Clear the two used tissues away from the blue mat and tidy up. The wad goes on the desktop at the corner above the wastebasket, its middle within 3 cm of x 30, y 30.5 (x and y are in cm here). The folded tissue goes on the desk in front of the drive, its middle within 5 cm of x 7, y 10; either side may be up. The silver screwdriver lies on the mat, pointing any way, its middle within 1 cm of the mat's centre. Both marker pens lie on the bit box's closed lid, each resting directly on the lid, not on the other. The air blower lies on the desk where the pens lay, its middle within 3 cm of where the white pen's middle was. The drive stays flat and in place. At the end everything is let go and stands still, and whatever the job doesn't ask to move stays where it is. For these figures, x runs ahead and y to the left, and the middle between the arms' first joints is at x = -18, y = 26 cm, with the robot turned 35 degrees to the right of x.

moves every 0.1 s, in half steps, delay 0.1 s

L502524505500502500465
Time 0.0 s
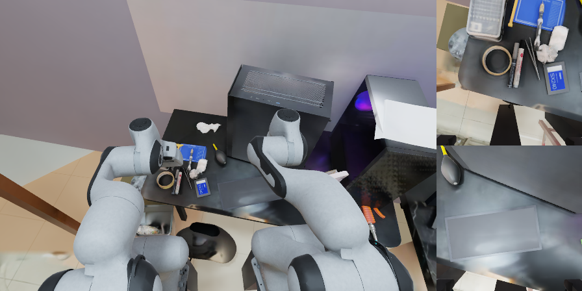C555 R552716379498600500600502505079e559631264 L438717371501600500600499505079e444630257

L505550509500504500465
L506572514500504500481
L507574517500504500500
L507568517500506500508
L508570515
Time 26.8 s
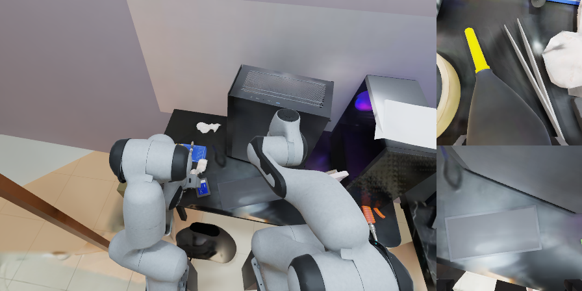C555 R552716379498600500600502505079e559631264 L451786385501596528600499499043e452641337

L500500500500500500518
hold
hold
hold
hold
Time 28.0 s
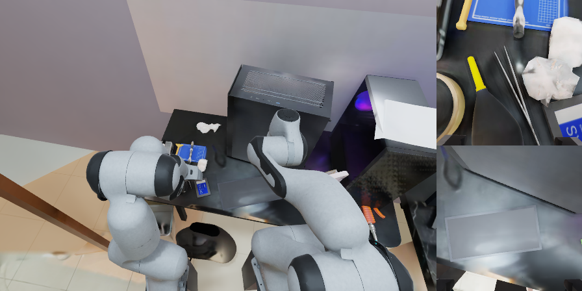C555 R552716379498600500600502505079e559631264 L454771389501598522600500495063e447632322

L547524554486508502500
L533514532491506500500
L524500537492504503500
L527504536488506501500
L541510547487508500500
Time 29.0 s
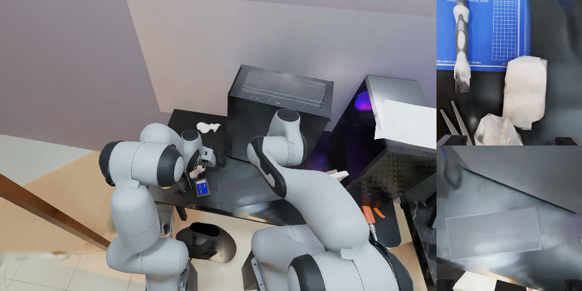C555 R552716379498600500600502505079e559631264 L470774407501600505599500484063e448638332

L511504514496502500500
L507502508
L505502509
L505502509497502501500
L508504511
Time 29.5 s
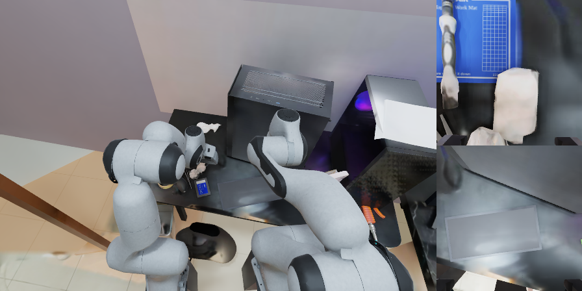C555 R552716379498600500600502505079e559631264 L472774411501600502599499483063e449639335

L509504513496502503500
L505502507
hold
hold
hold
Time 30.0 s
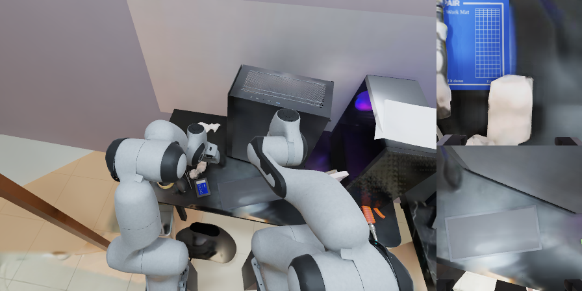C555 R552716379498600500600502505079e559631264 L474775412501600500598500482063e449641336

hold
hold
hold
L500522500
L502540501
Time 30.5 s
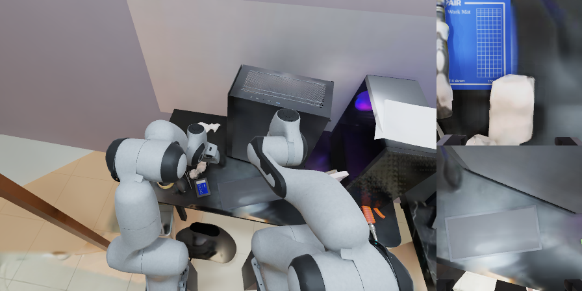C555 R552716379498600500600502505079e559631264 L474775412500600500598500482063e450641337

L503548504
L504538506
L502518505
L503516504
L501518503
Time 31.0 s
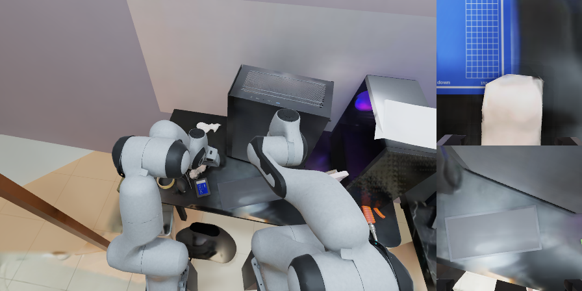C555 R552716379498600500600502505079e559631264 L474784412500600500598500482063e451645342

L501520503
L501518503
L501516503
L501516503
L501514503
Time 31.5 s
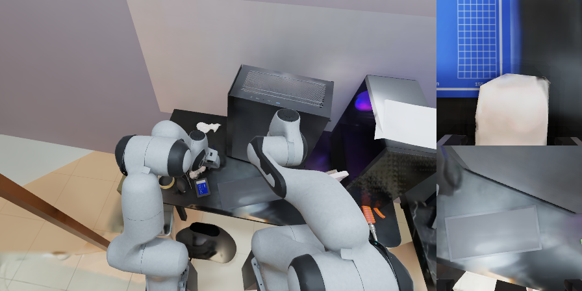C555 R552716379498600500600502505079e559631264 L474787412500600500598500482063e451648344

L501506503
hold
hold
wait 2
L502502501501500498465
L502502501501500498465
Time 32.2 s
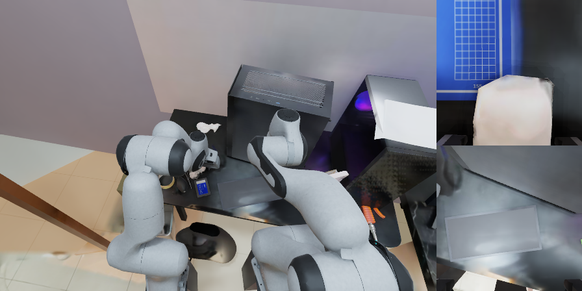C555 R552716379498600500600502505079e559631264 L474789412500600500598500482056e452649345

L500502500498500499479
L500502500498500499495
L500500500500500500495
L500500500500500500495
L501474498500498500505
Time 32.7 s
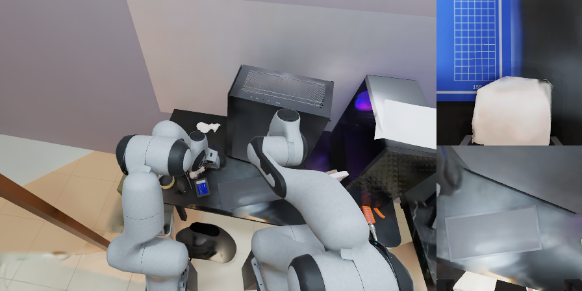C555 R552716379498600500600502505079e559631264 L474789413500600500598500482034e451648345

L501448498
L504436484500484500500
L505446471500470500500
L511476456500464500500
L514486453500462500500
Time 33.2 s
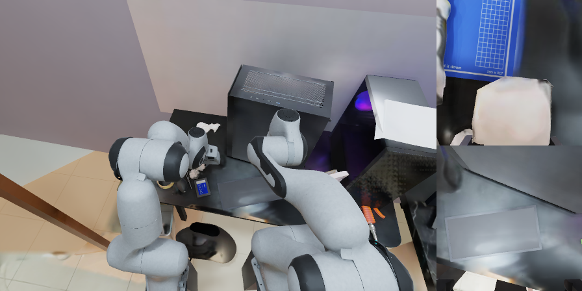C555 R552716379498600500600502505079e559631264 L475778409500600500600500497034e451641337

L514496449500462500500
L514498449500464500500
L514502449502464501500
L513500451502464501500
L512500448502464501500
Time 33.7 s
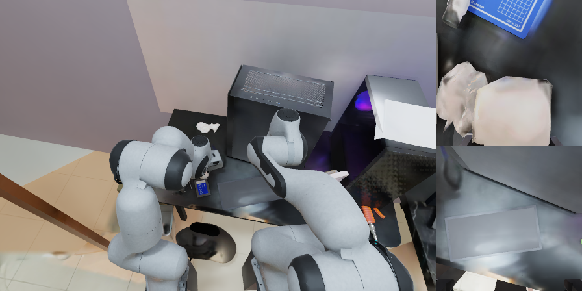C555 R552716379498600500600502505079e559631264 L479778396500600500595500531034e454637331

L514500449500462500500
L514500449500462500500
L514500449500464500500
L513500451502464501500
L514500449502464501500
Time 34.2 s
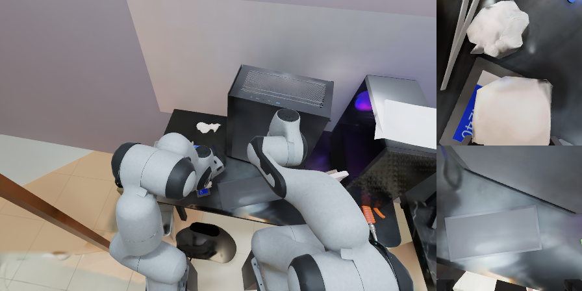C555 R552716379498600500600502505079e559631264 L482779383500600500578500562034e458635325

L514502449502464501500
L514500449500464500500
L514500449500462500500
L516500450500462500500
L513506451502464501500
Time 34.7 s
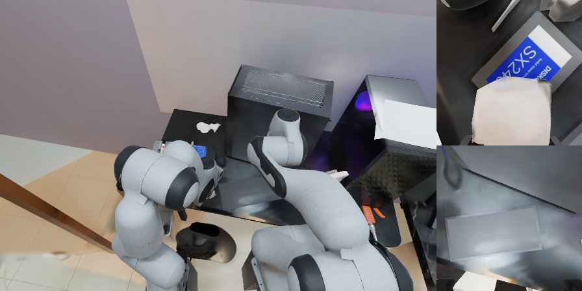C555 R552716379498600500600502505079e559631264 L486779370500600499553501585034e460633320

L511510454502466501500
L507506472503480499500
L505514485501486498500
L503520490500484500500
L504526488500486500500
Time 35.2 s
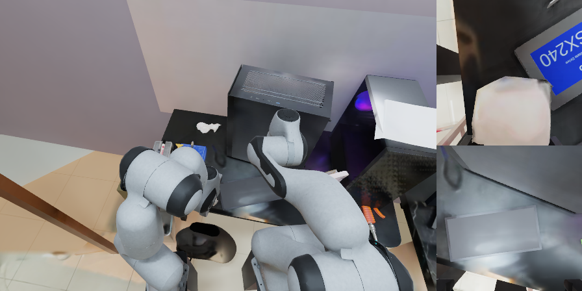C555 R552716379498600500600502505079e559631264 L488782362500600500532500595034e463633318

L509518491500490500500
L504510496500494500500
L503510499
L502512501
L503516499
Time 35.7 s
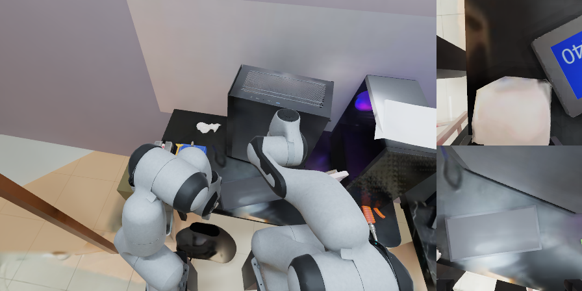C555 R552716379498600500600502505079e559631264 L489786360499600500526500597034e467636321

L502516501
L502510501
hold
hold
hold
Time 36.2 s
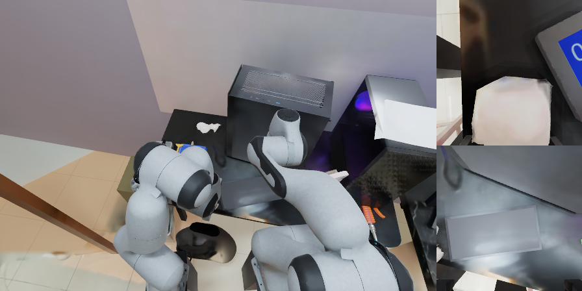C555 R552716379498600500600502505079e559631264 L489789360499600500526500597034e469638324

hold
L500498500500500500523
L500498500500500500523
L500498500500500500516
hold
hold
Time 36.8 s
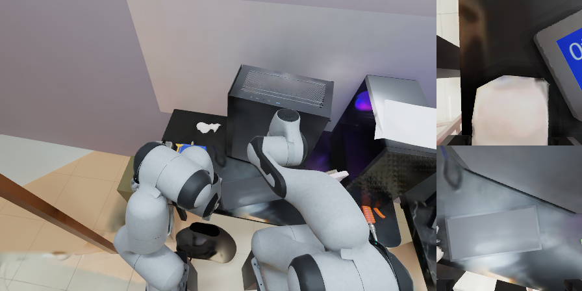C555 R552716379498600500600502505079e559631264 L489789360499600500526500597056e468637324

hold
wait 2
L498476499
L498450499
L488424521498504499500
L475420541497506501500
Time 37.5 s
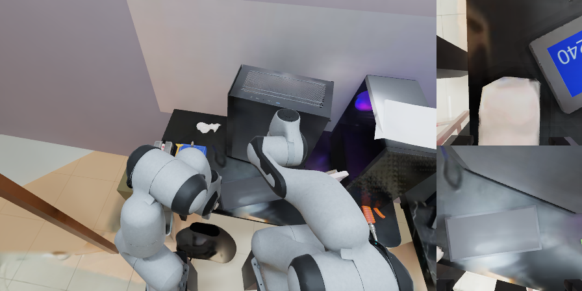C555 R552716379498600500600502505079e559631264 L489782361500600500526500596054e465634319

L461454561496508503500
L463486562496508503500
L467508562496506503500
L465506565497506501500
L465498565497506501500
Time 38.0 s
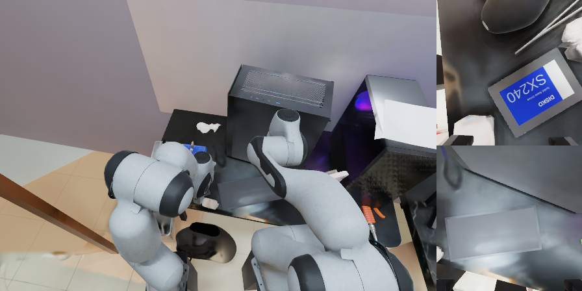C555 R552716379498600500600502505079e559631264 L480774375499600498532503595054e457630315

L465500563497506501500
L465502563496506503500
L467502562497506501500
L471502555497506501500
L481502533
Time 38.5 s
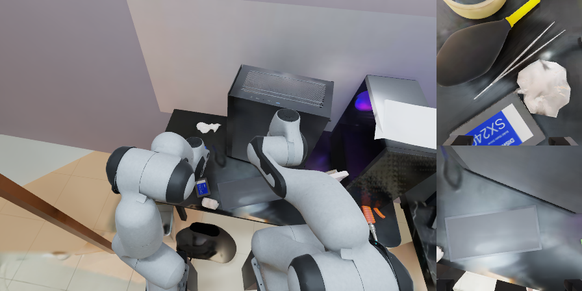C555 R552716379498600500600502505079e559631264 L471773391498600496537505593054e457633322

L487504527499502502500
L487502527499504502500
L483502530
L484502523
L489502517
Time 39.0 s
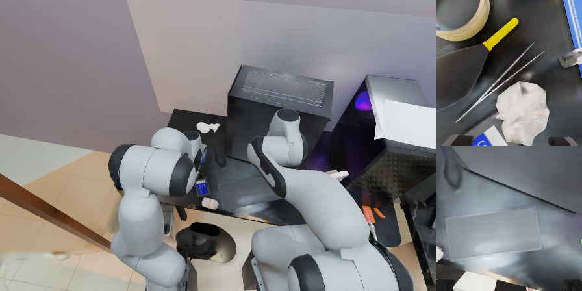C555 R552716379498600500600502505079e559631264 L467773398497600495540506592054e457635326

L492504512
L494504513499502502500
L493502514
L490502515500502500500
L488502514
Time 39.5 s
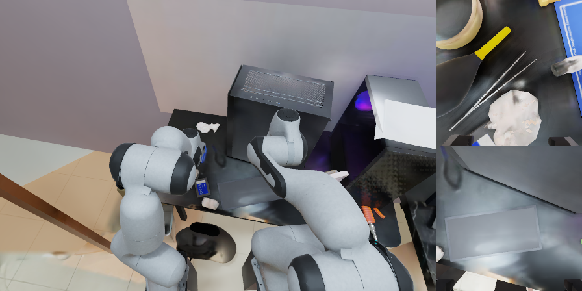C555 R552716379498600500600502505079e559631264 L466773401497600494540506591054e457636327

L494504508
L500502504
L504504502
L499502502
hold
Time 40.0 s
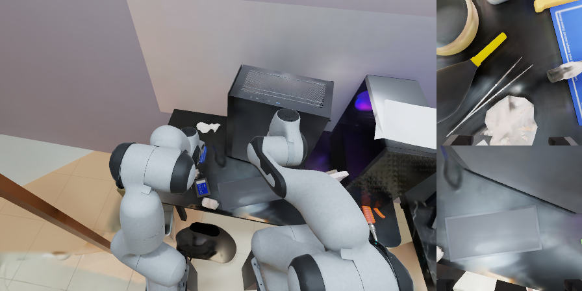C555 R552716379498600500600502505079e559631264 L465773402497600494541506591054e456636328

hold
hold
hold
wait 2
L501522498499498502518
L502540496499498502518
